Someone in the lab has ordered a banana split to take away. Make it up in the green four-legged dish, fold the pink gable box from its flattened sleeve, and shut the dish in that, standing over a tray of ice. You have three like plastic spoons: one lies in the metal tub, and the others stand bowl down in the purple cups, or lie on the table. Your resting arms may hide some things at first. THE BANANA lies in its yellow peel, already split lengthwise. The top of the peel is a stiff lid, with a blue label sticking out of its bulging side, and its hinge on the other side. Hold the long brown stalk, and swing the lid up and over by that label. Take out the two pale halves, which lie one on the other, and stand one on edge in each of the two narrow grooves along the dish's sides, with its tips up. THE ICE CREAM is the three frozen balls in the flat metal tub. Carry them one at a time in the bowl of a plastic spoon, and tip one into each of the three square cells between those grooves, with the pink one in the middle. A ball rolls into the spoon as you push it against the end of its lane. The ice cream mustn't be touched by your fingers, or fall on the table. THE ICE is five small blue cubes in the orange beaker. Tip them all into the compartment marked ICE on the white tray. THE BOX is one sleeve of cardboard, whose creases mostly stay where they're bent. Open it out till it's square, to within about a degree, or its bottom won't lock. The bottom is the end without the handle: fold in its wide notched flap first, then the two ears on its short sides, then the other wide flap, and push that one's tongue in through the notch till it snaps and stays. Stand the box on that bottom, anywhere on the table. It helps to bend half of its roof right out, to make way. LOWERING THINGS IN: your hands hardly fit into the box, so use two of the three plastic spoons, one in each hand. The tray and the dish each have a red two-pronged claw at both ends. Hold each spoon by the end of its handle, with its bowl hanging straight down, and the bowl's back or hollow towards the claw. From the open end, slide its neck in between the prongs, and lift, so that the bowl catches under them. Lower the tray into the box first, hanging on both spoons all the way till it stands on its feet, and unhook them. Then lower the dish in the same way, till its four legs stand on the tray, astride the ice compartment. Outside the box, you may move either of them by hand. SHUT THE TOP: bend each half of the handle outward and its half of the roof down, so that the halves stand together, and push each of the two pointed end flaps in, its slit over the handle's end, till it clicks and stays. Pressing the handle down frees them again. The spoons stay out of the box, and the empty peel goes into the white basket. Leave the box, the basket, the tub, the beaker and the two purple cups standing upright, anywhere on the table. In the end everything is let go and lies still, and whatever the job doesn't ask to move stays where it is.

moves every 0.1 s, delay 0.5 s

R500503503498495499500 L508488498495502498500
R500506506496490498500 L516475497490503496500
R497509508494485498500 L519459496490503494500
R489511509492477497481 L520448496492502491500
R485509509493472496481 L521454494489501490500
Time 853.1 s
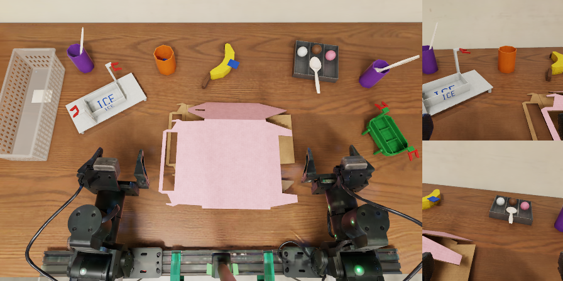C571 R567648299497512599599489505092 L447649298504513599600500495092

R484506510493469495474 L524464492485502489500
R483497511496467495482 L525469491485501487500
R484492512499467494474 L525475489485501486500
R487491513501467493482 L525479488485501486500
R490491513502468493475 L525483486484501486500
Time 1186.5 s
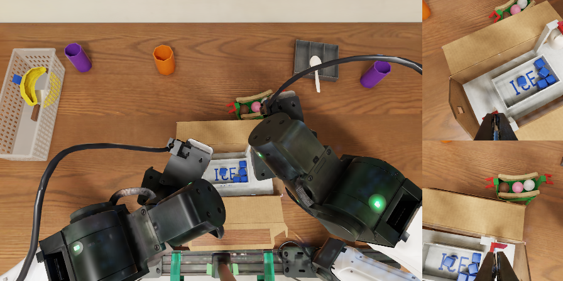C571 R524620295486576563597500522003 L490621278522575562592505461003

R507521499503506500498 L500520501502494496497
R507518500503506500498 L500517501502494496497
R506514501503506500498 L500514502502495497497
R507511501503506500498 L500511502502495497497
R506505502503505500498 L500505502502496497497
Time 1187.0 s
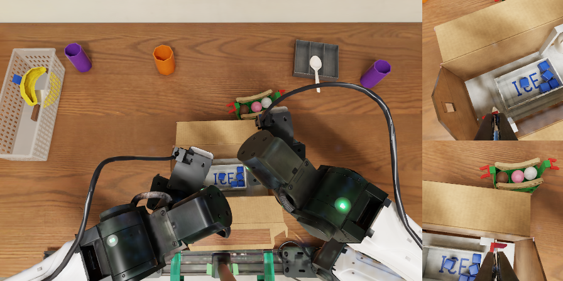C571 R524633294489577563599500517003 L490633279517576562594505467003

R506504502503504500498 L501504502502497497497
R506504503504504500498 L501505502502497497497
R506503502503504499498 L501504502502498498497
R507501501503504499498 L501502502502498498497
R506500502503504499498 L502501502502499498497
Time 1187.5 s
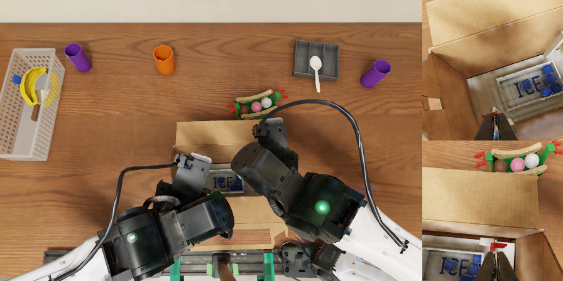C571 R524642294492577563599500513003 L490642278514577562596504473003

R506503502503503499498 L502503502
R506504502503502499498 L501505501
R506506501502502499498 L501506501
R506506501502502499498 L501507500
R506504501502502499498 L501504500
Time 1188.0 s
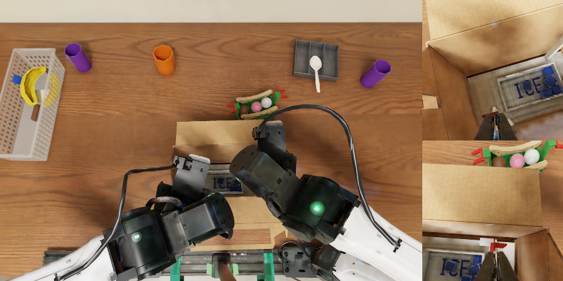C571 R525644294493577564599501510003 L490645279513577563597504475003

R506501501
R506500500
R506499500
R506499500
R505499500
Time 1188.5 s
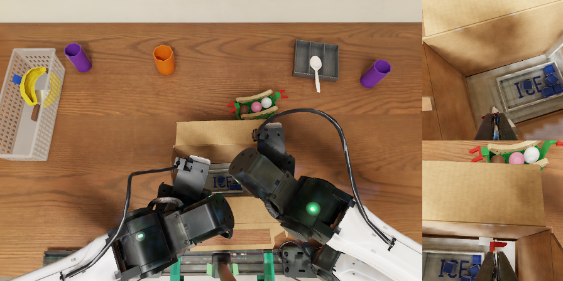C571 R525647294493576564600501510003 L490647279513576563597504476003

R505499501
R504499501
R503499501
R503499501
R502499501
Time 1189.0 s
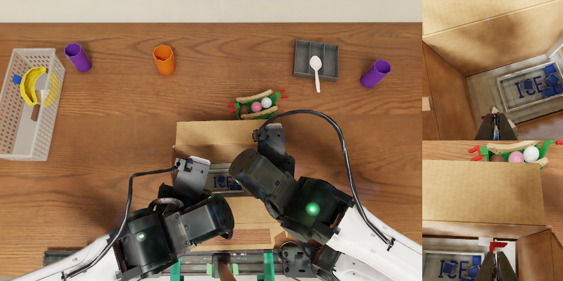C571 R525647294493576565600501509003 L490648279513576564597504476003

R502499501
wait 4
R503499502500500498498 L498500499
R504499503 L497500498500500502497
R507499503501500496498 L494501498500500504497
R509499503501500495498 L491501499500499505497
R512499503501500494498 L488501499500499506497
R514499503501500492498 L486501500500499508497
R515499503501500492498 L485500500500499508497
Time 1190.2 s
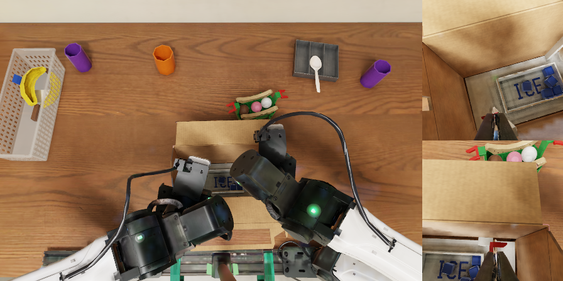C571 R526647294494576565600501509003 L490647279515575564597502476003

R516499504501500491498 L486500501500500508497
R514498505502501492498 L489498502501500506497
R512498506502501494498 L491498502501500505497
R511498506502501495498 L492498502501500505497
R510498505502502495498 L492499502500500505497
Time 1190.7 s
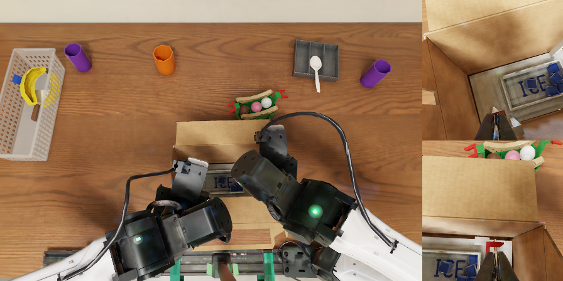C571 R526647293495576565600499510003 L488648278512576564597505476003

R509498505502501495498 L492499502500500505497
R509499505502502495498 L492499501500500505497
R508499504502501496498 L495498502501499503497
R505499503501501497498 L497497503
R503500502 L499497503
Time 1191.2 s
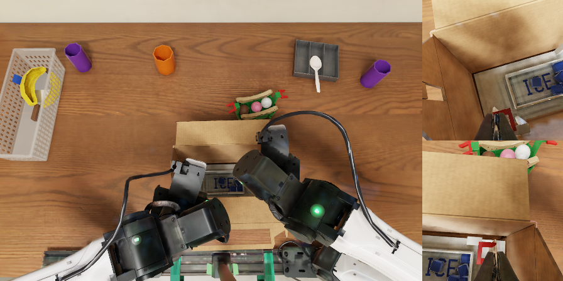C571 R528647293496576564599496511003 L487648278511576564597506476003

L500498502
L501498501
hold
hold
hold
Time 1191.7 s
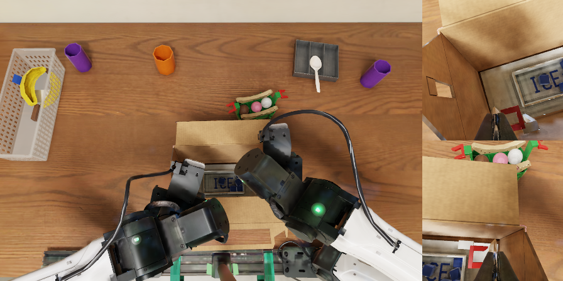C571 R530647294500575566599492509003 L485648278508576564596511476003

hold
hold
hold
hold
R499492499 L499493500
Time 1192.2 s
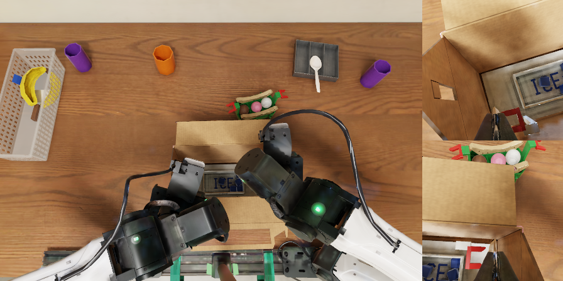C571 R531647295501575566599491509003 L485647278508576564597511476003

R499484499 L498485500
R497476500 L499479500
R496472501502500503498 L500479500
R496470501502500503498 L501477500
R496466500502500503498 L501474500
R496464500502500502498 L501471500
R496464501502500502498 L501470500
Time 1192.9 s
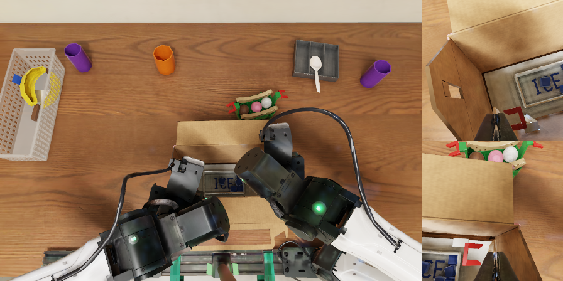C571 R531645294502576564599489510003 L485644278507576564597511476003

R496464501502500502498 L501471500
R496464501502500503498 L502472501
R496464500502501503498 L502472501
R496464500502500503498 L502471500
R494461501500495505498 L504472512500505498497
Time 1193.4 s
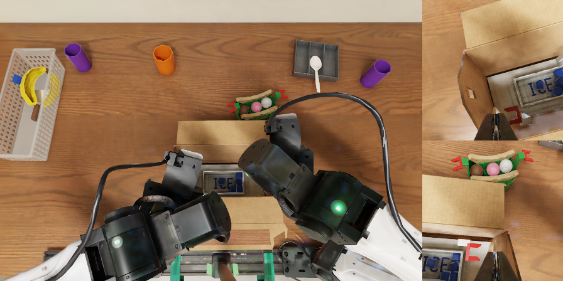C571 R532633294502577564599489510003 L485631278507576564597511477003

R492456501497490507498 L507472524500508496497
R490454500495485509498 L508474530499512497497
R487456499493481509498 L511475529497517498497
R487473497494483507498 L513477528497519497497
R487488496496487504498 L516477527497521496497
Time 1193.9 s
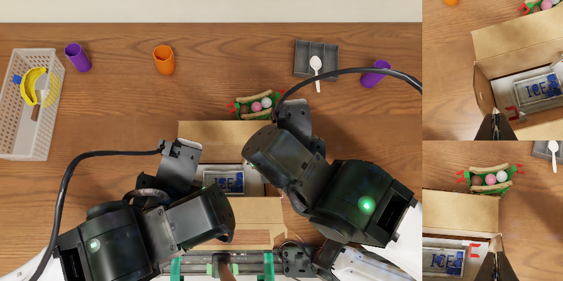C571 R532620294502576564599490510003 L485619279507576565597510477003

R489499494496491502498 L516485516497518497497
R492499511498498502498 L516494520498515498497
R493497527499504503498 L515500527498511498497
R494497525500504502498 L512501523499509498497
R494497528500504502498 L513502525499508498497
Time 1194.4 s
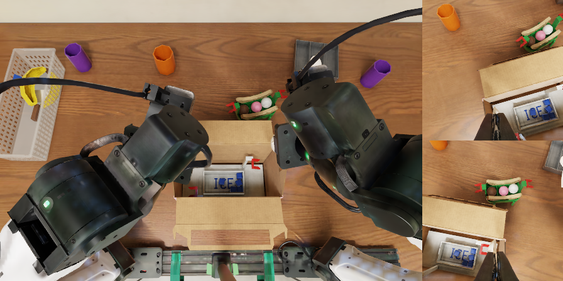C571 R531604295488579561598499521003 L484607294514575565596505473003

R496494532501504503498 L513498529500507497497
R497493527501503504498 L512497524500506497497
R504496525501498503498 L515501519500504497497
R512495526502494503498 L519499516502503497497
R513494523502492503498 L518497515503502496497
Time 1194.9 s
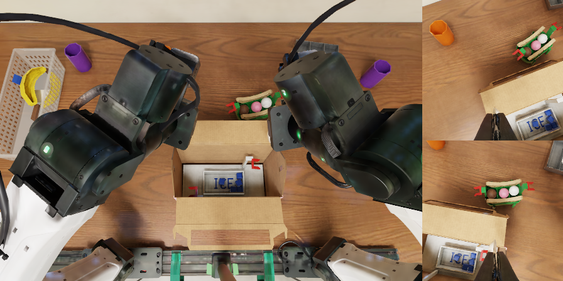C571 R530605302490581558598498519003 L486604305520576562594504465003

R513496523501488502498 L519499514502500496497
R513497526502486502498 L521499514503499496497
R511496525502486503498 L520498514503498496497
R511496525502484502498 L521499513503498497497
R511495527502483503498 L522499514504498497497
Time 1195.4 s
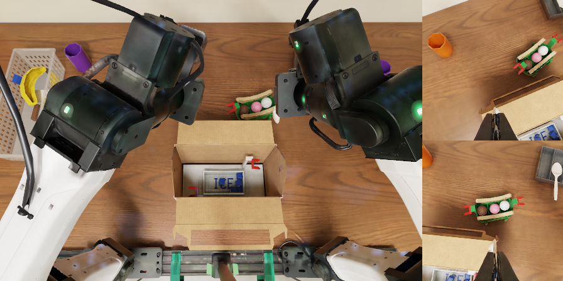C571 R536604316493580560599499512003 L489604316522575563593503464003

R509494526503484503498 L521498513504498497497
R509494527503484503498 L521499512503497497497
R509493529504484504498 L522499513504497497497
R509493528504485504498 L522498512504497497497
R509498529503485503498 L522503512503497497497
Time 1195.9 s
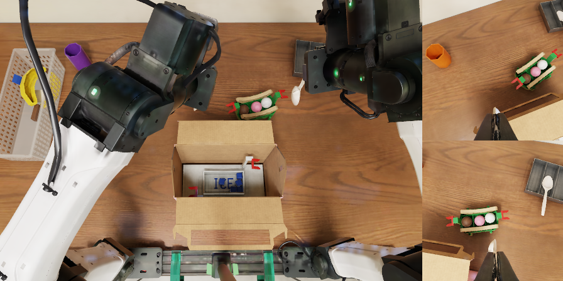C571 R547605327489579560598499520003 L494604322521572567594503467003

R509501530503484503498 L523506514502496497497
R504501522503487503498 L519506510501497498497
R496514515501489503498 L515518510498495499497
R490523510500491502498 L511528510496494499497
R490521506499494502498 L510524508496495498497
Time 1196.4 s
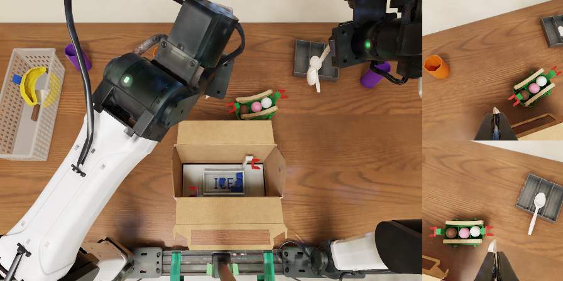C571 R557605340481578559595500530003 L499604328518569571596503472003

R491528503497495502498 L509534507494495499497
R491530506498496502498 L507543508492494500497
R491526502497496502498 L506541506492495501497
R491528500498497502498 L506548504492494501497
R491532502500497502498 L505550503494494501497
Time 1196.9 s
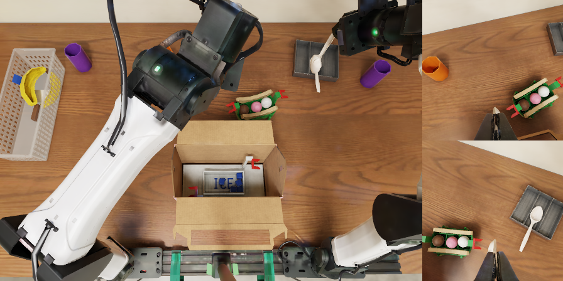C571 R560611347477578558593500538003 L502609333513569571598503479003

R491528497498497502498 L504543501495495501497
R491525494499497502498 L503547498495495501497
R492524496502497502498 L504550497497495500497
R492522493501497502498 L503545495497496501497
R492523492501497502498 L502543493496496501497
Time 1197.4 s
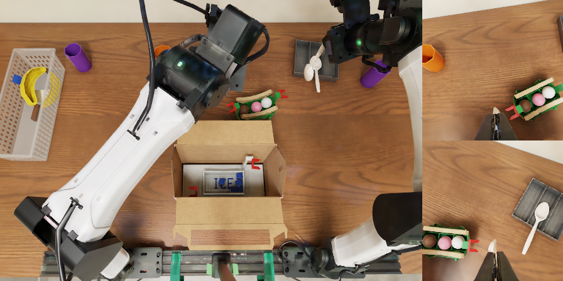C571 R561626351477580555592501538003 L504621337508573568599502487003

R492519494503497502498 L505539494498496500497
R491513493502497502498 L505536492497497500497
R491512493501497502498 L505536491497498501497
R491509496503497501498 L505534493498498501497
R491509495502497501498 L505534492497498501497
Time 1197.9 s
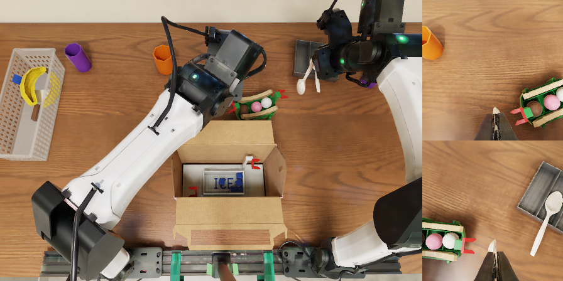C571 R561639351477582553592502538003 L503634338503575567600502493003

R491504494502497502498 L504529492497499501497
R491501496502497502498 L505527492497500501497
R491501496503497502498 L505525492497500501497
R491501496503497502498 L505526492497500501497
R491503495502497502498 L505527492497500501497
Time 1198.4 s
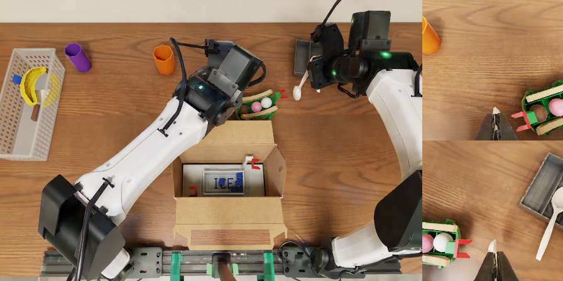C571 R561648351477582553592502538003 L503642338500574567600501499003

R491498496502497502498 L505524492497500502497
R491498496502497502498 L505524491497500502497
R491500496502497502498 L505524491497500501497
R491500496502497502498 L505524491497501501497
R490498496502497502498 L504522491497501501497
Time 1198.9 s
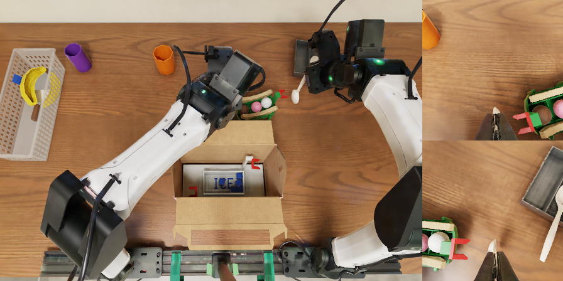C571 R561652350477582553592501538003 L503646338499574567600501501003

R491496496502497502498 L504519491497501502497
R491495496502497502498 L505518491497501502497
R491495496502497502498 L505517492497502501497
R491494497502497502498 L505517492497502501497
R491494497502497502498 L504514493497501501497
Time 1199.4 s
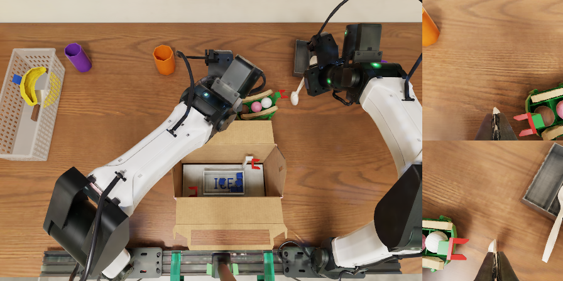C571 R561654350477581553592501538003 L503649338498574567600501502003

R492494498501498501498 L503509495
R495496499 L502504497
R497499499 L500502499
hold
hold
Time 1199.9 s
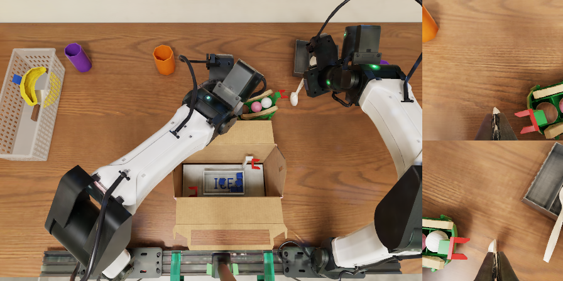C571 R560654350476581554592501539003 L504653337497575566600503502003

hold
R496501499 L505501500
R491503499500499500498 L510502500
R488505498 L514503501501500499497
R488506498499500499498 L516499503
R490505498 L516495505502499498497
R492503498 L517495507502499498497
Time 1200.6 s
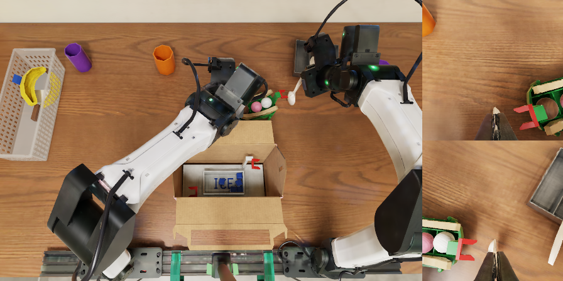C571 R558653349475580554591502540003 L504654336497576565600503502003

R494503498500504499498 L516495507
R495502498500504499498 L515495507
R495501498500504499498 L514495507
R495501499500504499498 L514495506
R497502499500504499498 L512495505
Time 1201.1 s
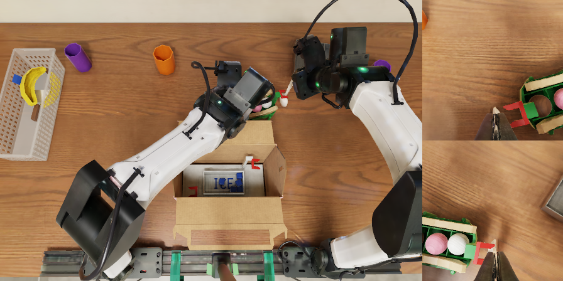C571 R552654348472581552589502545003 L509656336497575566600503501003

R497502499500504500498 L511495505
R499501499499504500498 L508494504
R499500500499503500498 L507493504
R500496500 L506489503
R501492501 L505485503
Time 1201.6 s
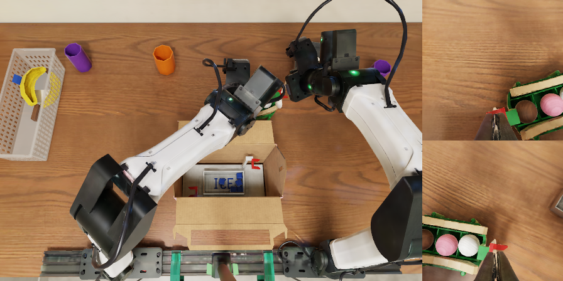C571 R548654347473581552589501545003 L512656337497575566600503502003

R501483502 L505478503
R501474505 L505470504
R500475508503502501498 L506472505503500497497
R500480509504502501498 L506478505503500497497
R500487507503502501498 L505484504502500497497
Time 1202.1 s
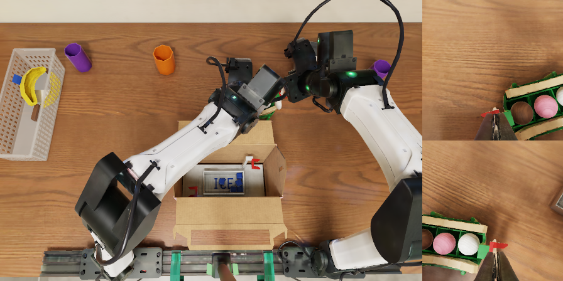C571 R548655346474582552590501543003 L513656337496576565600503502003

R500489506503502501498 L505485504502500497497
R501489506503502501498 L505485504502500498497
R501490506503502501498 L505485504503501498497
R501492505 L504487504503500498497
R500495503 L503491503
